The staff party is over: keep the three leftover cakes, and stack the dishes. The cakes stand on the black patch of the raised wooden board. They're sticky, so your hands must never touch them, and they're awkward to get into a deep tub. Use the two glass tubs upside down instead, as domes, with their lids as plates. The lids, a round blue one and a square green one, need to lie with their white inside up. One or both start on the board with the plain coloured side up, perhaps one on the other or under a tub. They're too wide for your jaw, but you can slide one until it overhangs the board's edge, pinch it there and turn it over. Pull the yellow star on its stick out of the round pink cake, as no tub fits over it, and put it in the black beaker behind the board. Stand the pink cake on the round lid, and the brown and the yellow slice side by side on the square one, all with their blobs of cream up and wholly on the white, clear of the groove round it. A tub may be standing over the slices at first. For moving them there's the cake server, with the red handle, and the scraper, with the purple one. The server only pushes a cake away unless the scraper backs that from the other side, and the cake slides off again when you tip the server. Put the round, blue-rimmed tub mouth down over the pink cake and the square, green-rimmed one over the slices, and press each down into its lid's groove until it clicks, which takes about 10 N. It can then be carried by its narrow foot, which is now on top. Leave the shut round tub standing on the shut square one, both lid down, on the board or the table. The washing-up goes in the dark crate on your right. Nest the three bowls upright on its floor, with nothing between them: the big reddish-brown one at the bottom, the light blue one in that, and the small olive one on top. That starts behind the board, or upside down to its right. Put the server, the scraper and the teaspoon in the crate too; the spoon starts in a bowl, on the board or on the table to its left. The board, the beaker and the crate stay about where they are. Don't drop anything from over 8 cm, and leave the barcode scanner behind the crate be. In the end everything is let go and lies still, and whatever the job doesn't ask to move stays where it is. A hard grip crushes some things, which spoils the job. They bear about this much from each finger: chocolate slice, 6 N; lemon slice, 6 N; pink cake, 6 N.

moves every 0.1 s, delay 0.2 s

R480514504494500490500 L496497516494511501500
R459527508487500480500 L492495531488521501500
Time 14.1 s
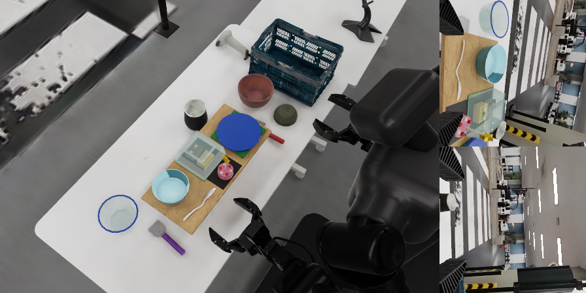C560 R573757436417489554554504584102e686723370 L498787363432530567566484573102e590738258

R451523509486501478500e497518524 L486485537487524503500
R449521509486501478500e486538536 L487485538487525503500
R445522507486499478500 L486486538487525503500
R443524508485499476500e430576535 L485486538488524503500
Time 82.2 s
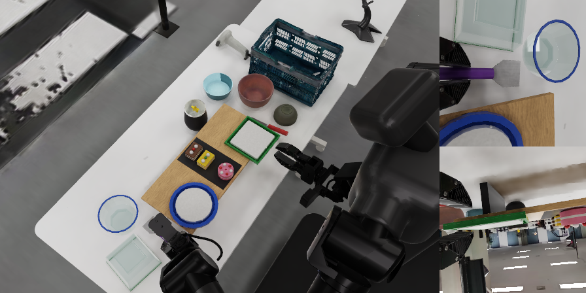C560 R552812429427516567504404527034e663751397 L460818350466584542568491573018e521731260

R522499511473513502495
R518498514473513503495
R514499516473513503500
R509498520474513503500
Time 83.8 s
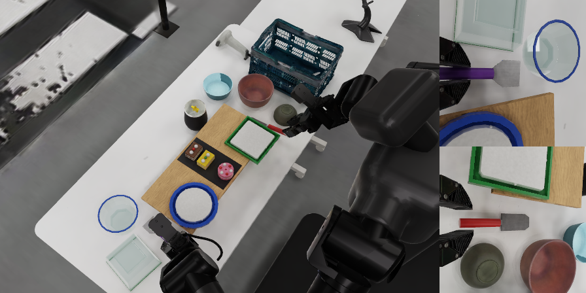C560 R561815453455585528553500585029e653756395 L460818350466584542568491573018e521731260

hold
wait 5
R494513504
R487525508500499500500
R485528508
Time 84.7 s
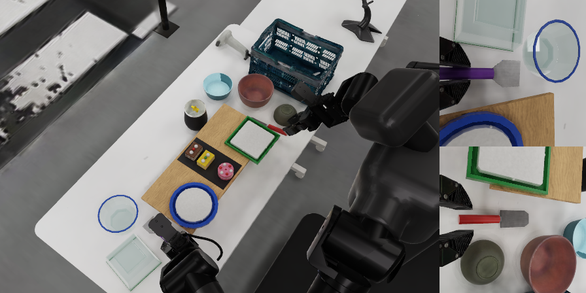C560 R561817455455585528554500584029e653756397 L460818350466584542568491573018e521731260

R485525507e495501517
R488518505e497500517
R493513505
R495506501501500500471
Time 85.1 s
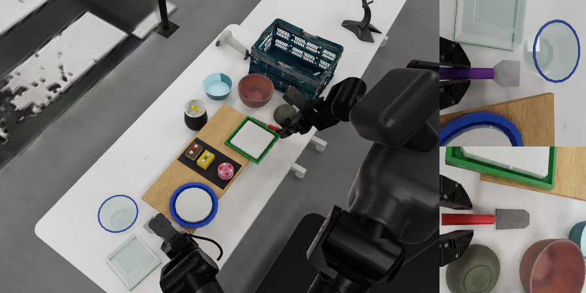C560 R556827458455585528553500585029e650757401 L460818350466584542568491573018e521731260

R498502499500500500471
R498500499500500501481
R498500499500500501484
R499500499500499500484
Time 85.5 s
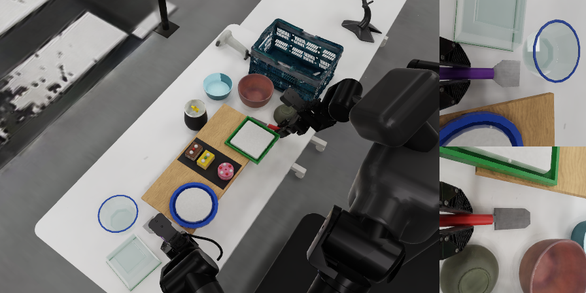C560 R555828459455585528553500585017e650757403 L460818350466584542568491573018e521731260

R499500499500499500484
R499495499
R499490499
R500480500
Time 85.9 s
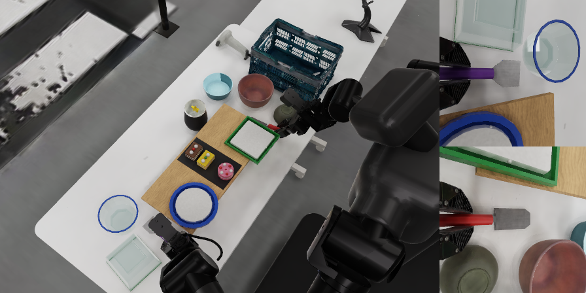C560 R555828458455585528553500585017e650757404 L460818350466584542568491573018e521731260

R502473501e505498507
R502468501e505497508
R505467502
R502479501
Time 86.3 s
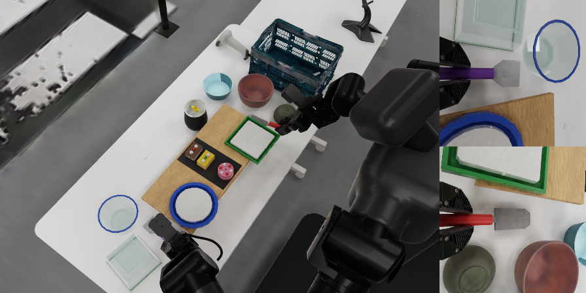C560 R555819457455585527553500585017e651756404 L460818350466584542568491573018e521731260

R499491503
hold
R499498501
hold
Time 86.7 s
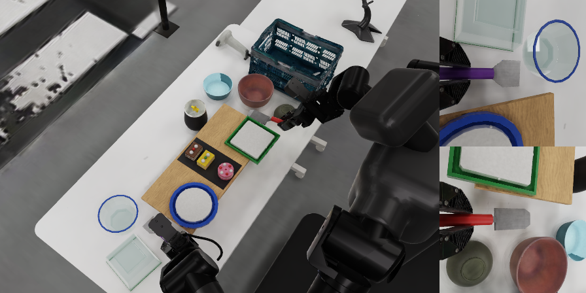C560 R556813457455585528553500585017e651756407 L460818350466584542568491573018e519729260

R499499501
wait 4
R499477499500498500490 L498485496497509500490
R497454498500496499490 L495471492494519499490
R487454499502487500490 L488462493492522501490
R486467497502477497490e504476576 L492464496492522501490
R487482498502479497490e502474565 L500469505493523500490
R489493496502484497490 L504473510492522500490
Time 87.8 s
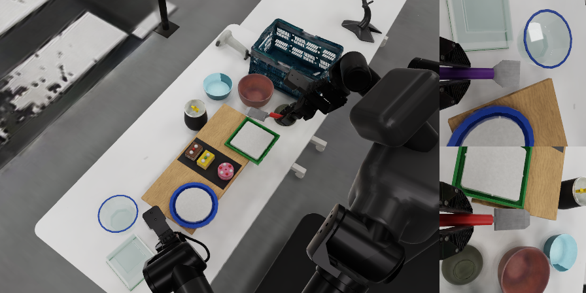C560 R552798454452586519535500594017e650752420 L459806347480589541586496550018e512721261

R489496491501483497490 L511480516493521500490
R488495490501481497490e497466549 L512483520494520500490
R488495492501480497490e494459552 L517487524493521499490
R488497491501479496490 L519488527493521499490
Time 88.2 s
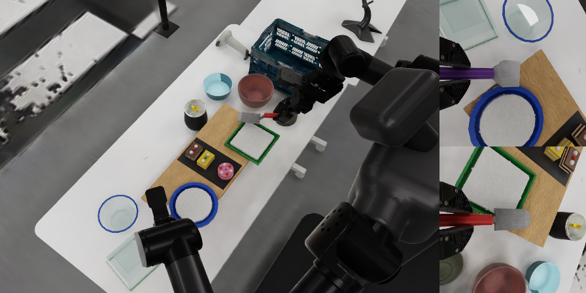C560 R547795452452587508511497599017e649741441 L462797352493593535598500522018e504715267

R486497490502478496490 L521490529493522499490
R485496489501477497490e479464533 L521491528493522500490
R486497490501476496490e477465528 L522491528493522500490
R487498492502476496490 L522491527492522500490
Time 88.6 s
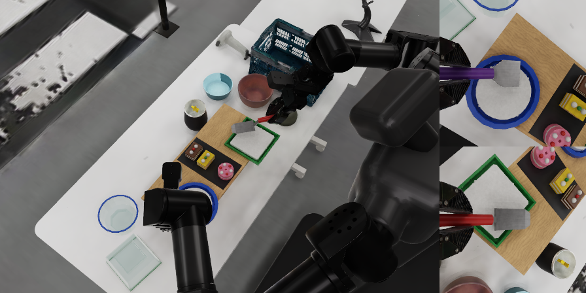C560 R541793447455589493479497598017e643727457 L471793363504597526600499490018e497712279

R486497490502477496490 L520491528492522500490
R487497491502477496490 L519492527492522500490
R486497490501477497490 L515493522493519500490
R486497490501477496490 L513493518494516500490
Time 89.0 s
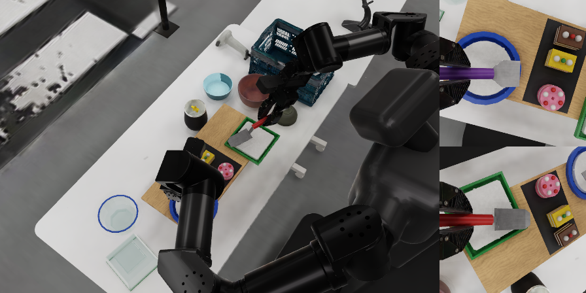C560 R535792443465591481447497584017e633717465 L481790375511599513591495459018e491707293

R488498492501480496490 L507495512496510500490
R489498494501482497490 L503497508498506500490
R494500497501488498490 L499499502
R496500498501493499490
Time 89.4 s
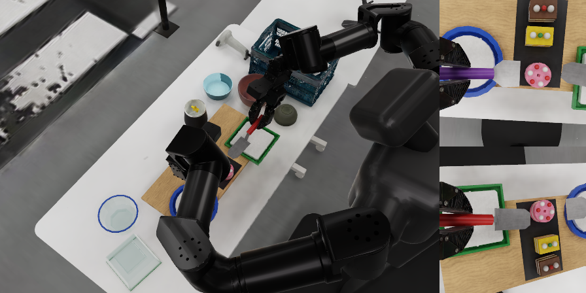C560 R530790439476593472423500564017e624712468 L486788381513599505583492444018e489703302

R499501499500497499490
hold
hold
hold
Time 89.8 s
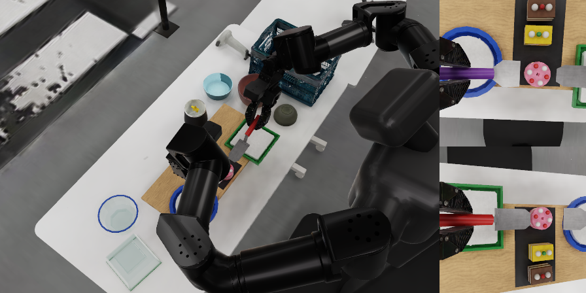C560 R528790439478593471420499560017e621711468 L486788381513599504582492444018e489703303

hold
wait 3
R499512497503500498490 L504513503
R498525495505500496490 L507526507
R499524494503500497490 L509526505
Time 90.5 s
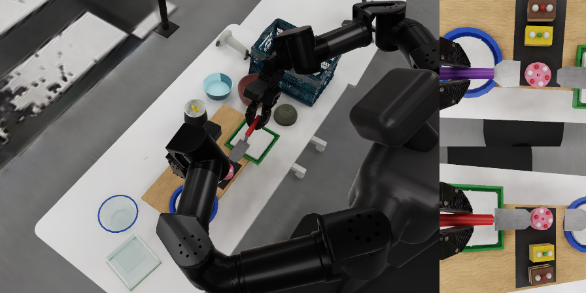C560 R528791439479594473420499560017e620712467 L485789381512599505583493444018e489704304

R500516499 L505518502
R496511496498501501490 L501509501
R493509489496500503490 L501504500
R493508488496500503490
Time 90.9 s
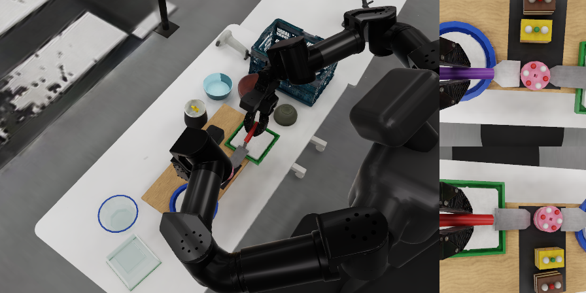C560 R527799437481595474420500560017e617715466 L488796383513599504582492444018e490708306

R492507487496500503490
R491507487495500503490
R492507488494501503490
R491506489495501503490
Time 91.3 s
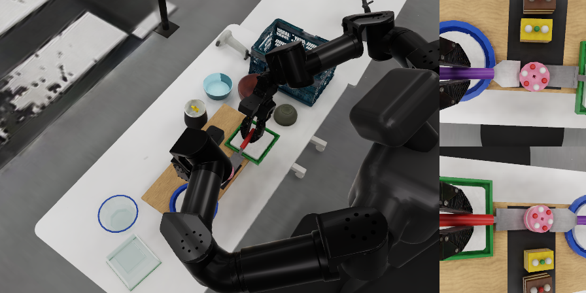C560 R524802431477592468419500559017e616718464 L487797383513599504582492444018e491708306

R490505488496500503490
R495500493495500504490 L500494500
R499496500493501505490 L500489499
R501491505495501504490 L495481495
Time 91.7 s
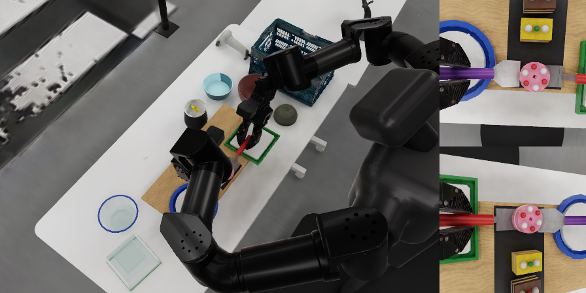C560 R520803427473588462419501559017e617721463 L488797383513599504582492444018e490707305

R500488504497501502490 L492476490
R499490500 L493484493
R499496500 L498494499
hold
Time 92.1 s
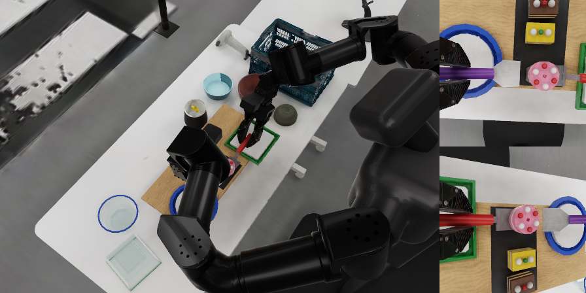C560 R521800428469585457420501560017e620721464 L485790380512599504583492444018e489704302

hold
L489497488
L476495476
R489499488 L466495468
R479499476 L468495469
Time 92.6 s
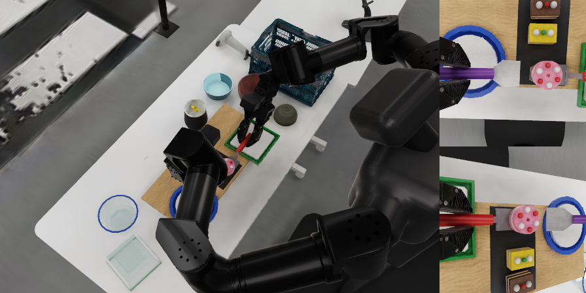C560 R521800428469585457420501560017e618721463 L481789376513599505582492444018e489702298

R473498470 L468495469
R475500473501500500490 L468495470
R475500473 L468495470
R475500472 L468494469
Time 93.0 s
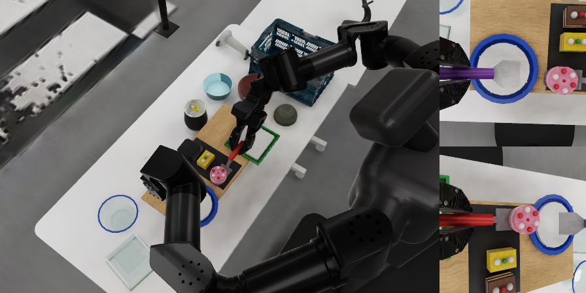C560 R511800418469585457420501560017e610724460 L468787363513599505582492443018e490699288

R475500473 L472495473
R475501473 L475496477
R476501475503500499490 L484497485
R479501479505500497490 L489498490
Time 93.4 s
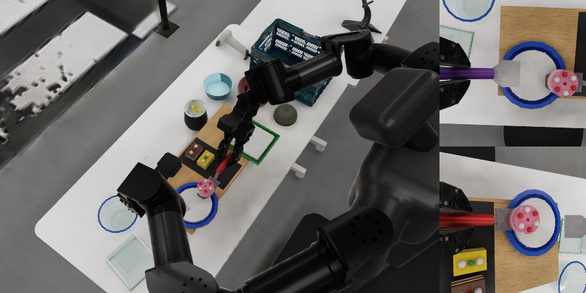C560 R501799406469585457420501560017e598726453 L457785353513599504582492443018e491697282

R486496487509500494490 L495499496
R493493494513500492490e465487481 L497499497
R495489496512500493490e469486483 L498499499
R496489495509500494490
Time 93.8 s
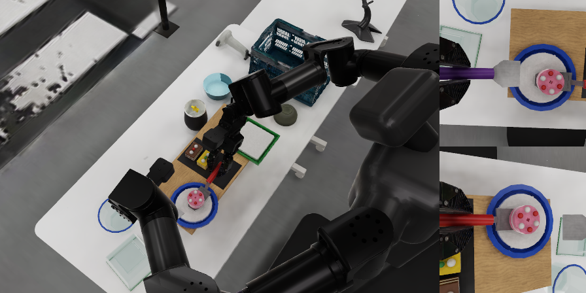C560 R495798400477592468420500560017e585724446 L455785351513599504582492444018e492697280

R497491498508500495490
R496491499507500496490
R499492500507500495490
R500491503508500495490
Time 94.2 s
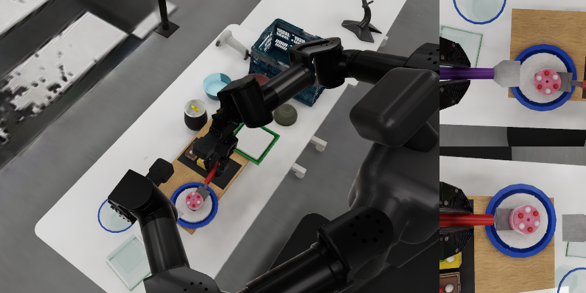C560 R494794398485596478420501560017e575718440 L454784350513599504582492444018e492697280

R502493507507500496490
R504494510505500497490
R509497516503500499490
R512499519
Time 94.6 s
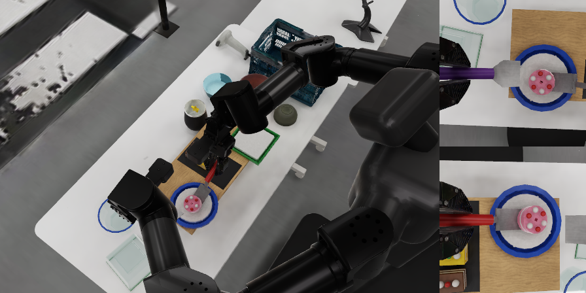C560 R495791400491599486420501560017e570713439 L454784350513599504582492444018e492697280

R515501521
R515501519e513493519
R512501515e510492515
R507499514
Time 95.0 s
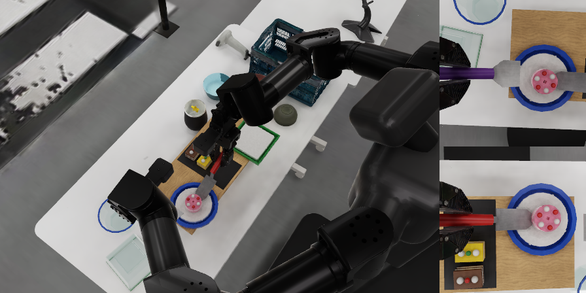C560 R501791407491599487420501560017e574712444 L454784350513599504582492444018e492697280

R503500506
R501501503
hold
hold
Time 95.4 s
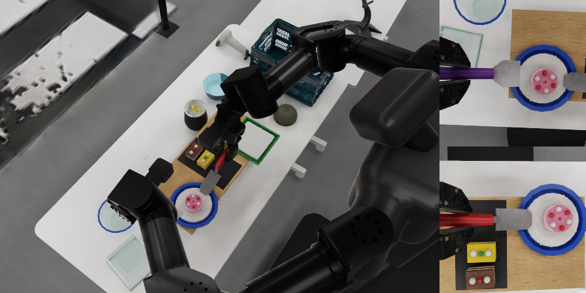C560 R503791410491599487420500560017e577710449 L454784350513599504582492444018e491697282

hold
R504490513499500500490 L507500521
R507480526498500501490 L515500543500499501490
R507483543497500503490 L520501555
R508492548496500504490 L519503552
R511498553496501503490 L518506550
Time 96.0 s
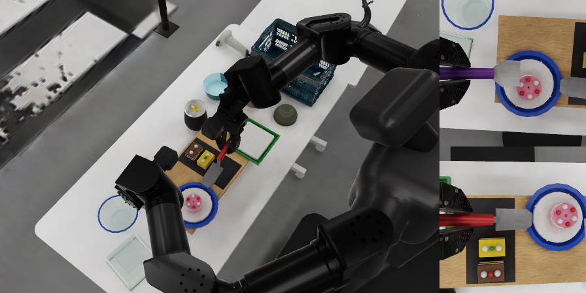C560 R505786419489598484419500559017e584707455 L459784365512599504583493445018e490698291

R511498551495500503490 L517507549
R509499548496500503490 L515508543
R509501545497501503490 L512507536
R508507536496500502490 L508506523
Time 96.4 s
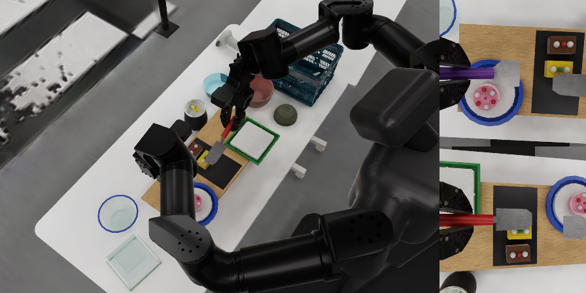C560 R509784440484596477419500559017e597704464 L466786385512599505583493444018e489701307

R508513532496500502490 L505504514500498500490
R504514518 L502503505
R503513506499501500490 L502502501
R500507498 L501502499
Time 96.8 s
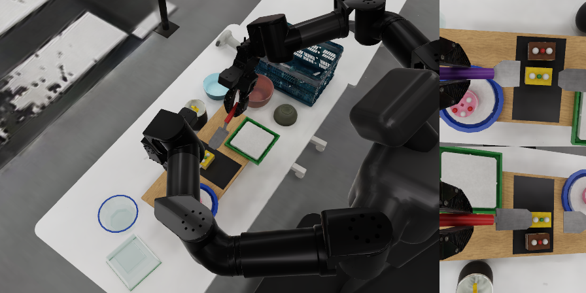C560 R512788452481594473419500559017e604705467 L469787393511599505583493445018e490703315

R500503500 L500502499
L500502499
L501502499
hold
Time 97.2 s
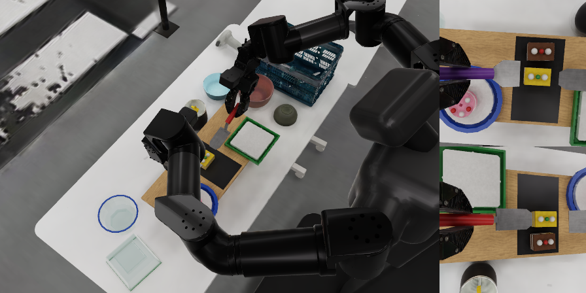C560 R512790452481594473419501559017e605706467 L469787392511599505584493446018e490703315

hold
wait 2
R497513496503500499490 L504513502
R496525492506500498490 L508526504
R500525491504499497490 L509526503
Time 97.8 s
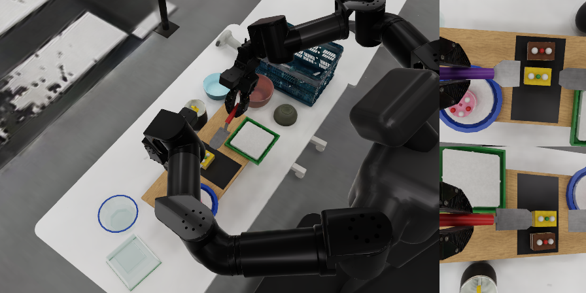C560 R511791452480595475419499559017e604706466 L469789393511599505584494446018e490704316

R502517496 L504518502
R497511496498501501490 L500508502
R494510490495500503490 L500503501
R493510487495500504490
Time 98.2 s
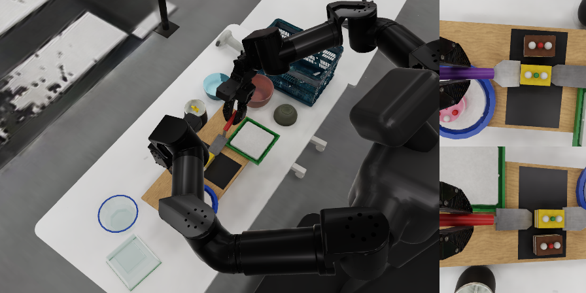C560 R510799449482596477419499558017e601710464 L472797394512599505584493446018e492708318

R493509487495500504490
R493507486495500503490
R492506488495500502490
R491505486496500502490
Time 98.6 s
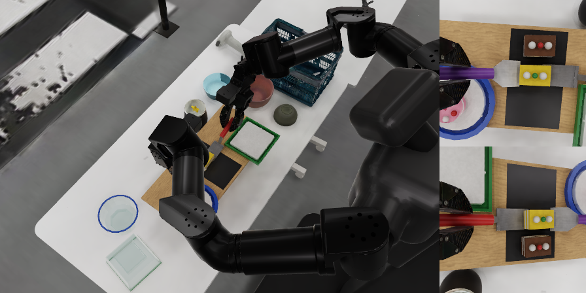C560 R507802444476592470419498558017e601713462 L471797394512599505584493446018e492708318

R491504486497500502490
R495500492495500503490 L500495499
R499496499493500504490 L499489499
R502492505495501503490 L495481494
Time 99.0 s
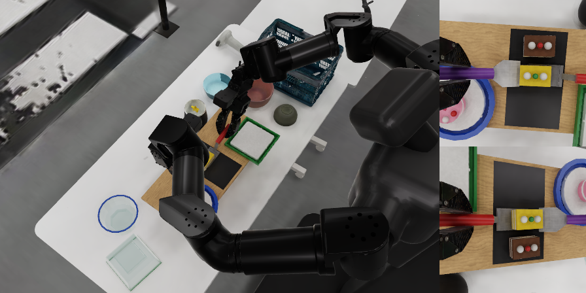C560 R503803438473589464418499558017e600715461 L472797394512599505584493446018e491707317

R502488503497501502490 L492476489
R501490499 L494484492
R500496499 L499494499
hold
